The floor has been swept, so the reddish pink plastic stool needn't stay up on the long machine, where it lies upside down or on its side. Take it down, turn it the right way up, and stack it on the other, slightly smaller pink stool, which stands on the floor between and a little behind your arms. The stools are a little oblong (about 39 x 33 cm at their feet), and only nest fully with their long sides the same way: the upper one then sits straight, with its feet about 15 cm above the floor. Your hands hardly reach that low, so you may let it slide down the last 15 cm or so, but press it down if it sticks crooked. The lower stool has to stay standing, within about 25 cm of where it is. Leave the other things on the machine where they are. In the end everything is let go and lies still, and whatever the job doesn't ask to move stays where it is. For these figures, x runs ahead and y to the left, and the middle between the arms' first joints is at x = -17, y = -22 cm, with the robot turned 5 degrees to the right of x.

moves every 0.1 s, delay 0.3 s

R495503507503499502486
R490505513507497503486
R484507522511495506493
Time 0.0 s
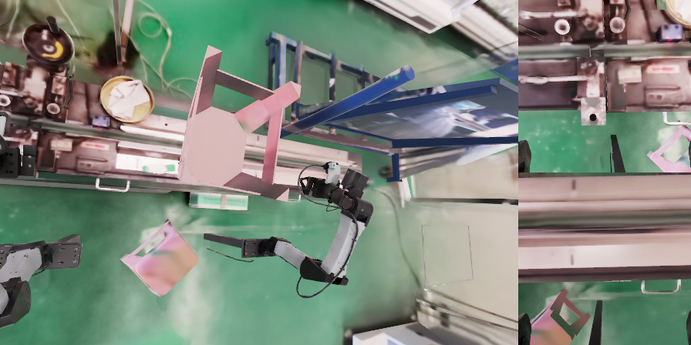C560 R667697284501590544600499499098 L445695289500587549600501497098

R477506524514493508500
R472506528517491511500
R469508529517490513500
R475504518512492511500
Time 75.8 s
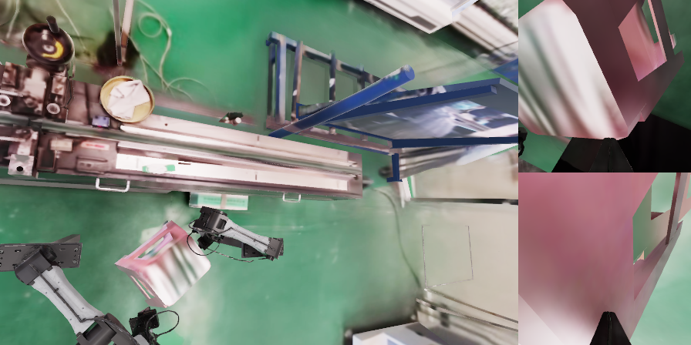C560 R608864210480583448574547547000 L546828150529592527408534483000

R509509498 L495547510514512497500
R509509498 L496549511513512497500
R510509497 L497550511513512497500
R510508497 L497550517513511498500
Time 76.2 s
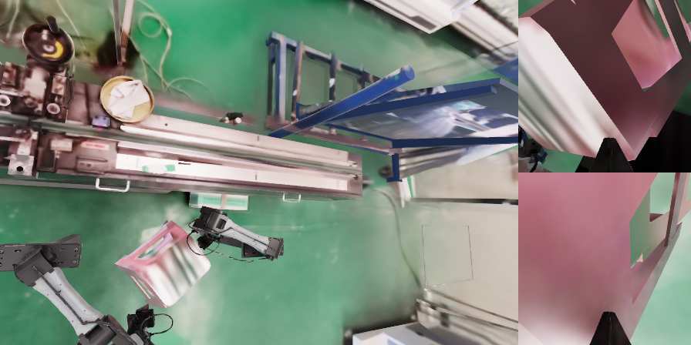C560 R608865210480583448574547547000 L545841149537587532408539499000

R509508496 L498550520512510498500
R509508496 L502541523510507498500
R508508495499501497500 L506533526508505499500
R507507495499501497500 L508523524507503500500
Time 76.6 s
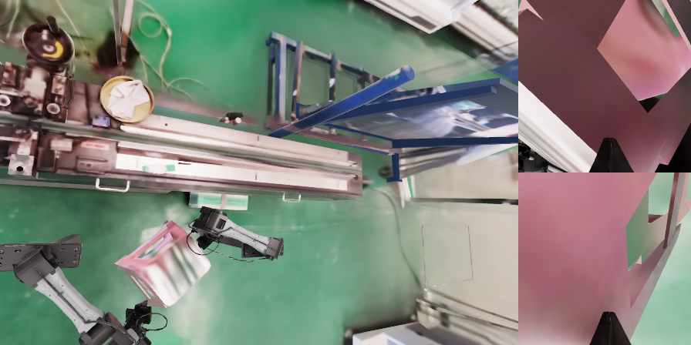C560 R608867210480583448574547547000 L546855151543584534410541512000

R507507494499501498500 L511516525505500500500
R500503492495500501500 L510512529507498498500
R494499490492500504500 L508511532508497497500
R486493488489500507500 L506510534510496497500
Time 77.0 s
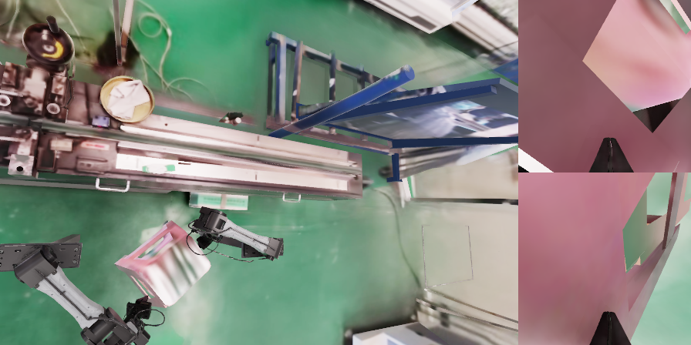C560 R608867210481584449575546547000 L548859154545583534411542516000

R479489485487499510500 L504510536510496497500
R476484483485499511500 L500512529509497498500
R471480480483498513500 L498513527508497498500
R470477478483498513500 L497515526508497498500
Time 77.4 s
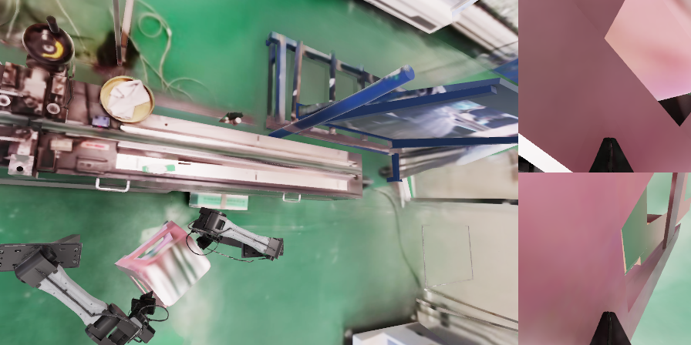C560 R608867210481583448575547547000 L552858158546580537411544516000

R469474476483498513500 L495517524508497498500
R469471475483497513500 L494519523508497498500
R468469475483497512500 L493519524508497498500
R466467476483497512500 L492520525507496498500
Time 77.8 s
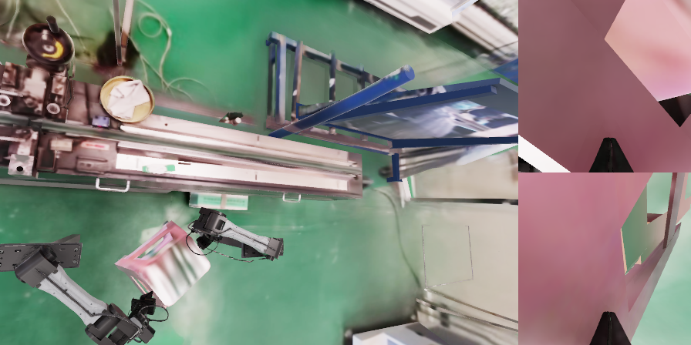C560 R608867209481583448575547546000 L551859157547580537412544517000

R464467477483497513500 L491520525507496498500
R463467478483497513500 L491521525507496498500
R462467478483497513500 L490521525507496498500
R464470482485498513500 L491519526507496499500
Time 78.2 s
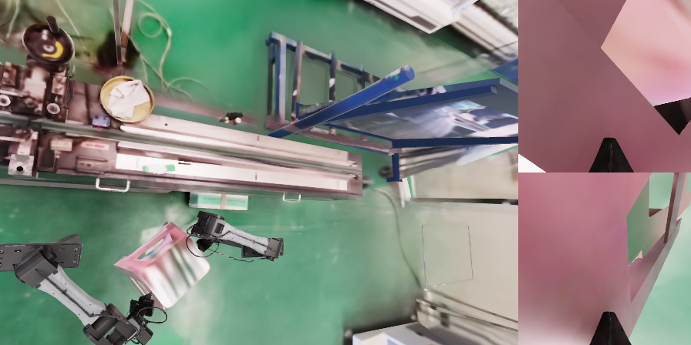C560 R608865206483583446576546546000 L550861155548580536412545518000

R466474485486499513500 L493516528507495499500
R472481490490499510500 L493515524506496500500
R477486493492499508500 L491516520505497500500
R480489495494499507500 L490517518504498501500
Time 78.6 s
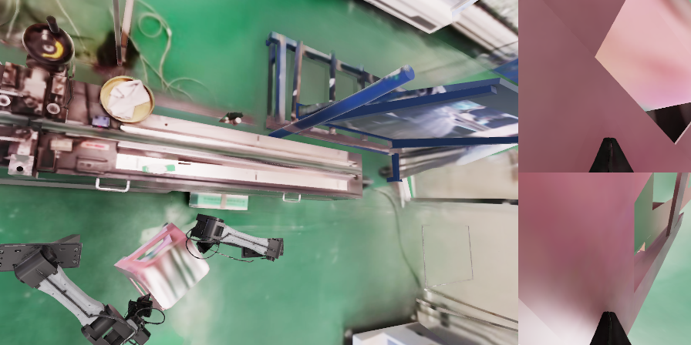C560 R608863205483582445576546546000 L549862154548580536413545518000

R481490496495499507500 L489517517504498501500
R484492497496500505500 L488517515503499502500
R485493499498500505500 L487518512503499503500
R487495500499500504500 L485518510502499503500
R488497502500500503500 L485518508501500503500
R490498503501500503500 L485518507501500504500
R491499504502500502500 L484518508501500504500
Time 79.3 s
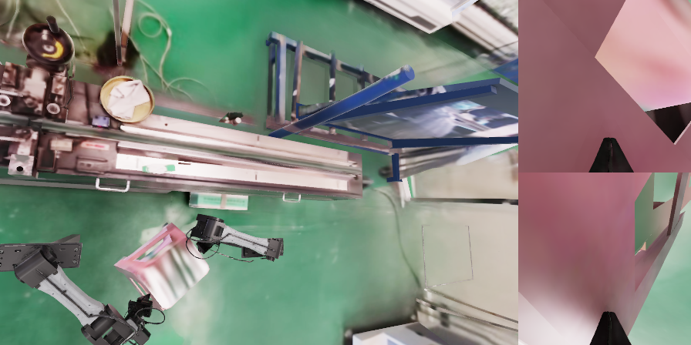C560 R608863205483582445576546545000 L549863154548580536412545517000

R491499504 L485518508501500504500
R491499504 L485517509502500503500
R491499504 L486516509502500503500
R491499503 L486516510503500502500
